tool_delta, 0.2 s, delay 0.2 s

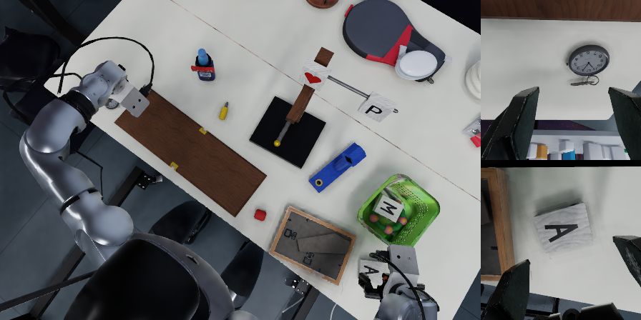R 305 776 -93, 2 99 17, 99 0 -12, 78. L -318 781 351, -33 92 22, -58 -1 -81, 54. Camera 833, 0 98 22, 100 0 0

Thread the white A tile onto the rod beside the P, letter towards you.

R505498537501498501501 L500500500500500500501
